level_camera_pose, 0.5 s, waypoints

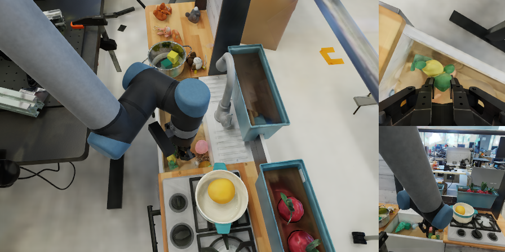R -32 705 276, -16 99 -5, -54 -5 84, 21. Camera 669, 1 89 46, 100 -1 0
R492676319484599495446495584021

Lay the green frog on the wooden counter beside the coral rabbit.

R498650360489599497446497584000
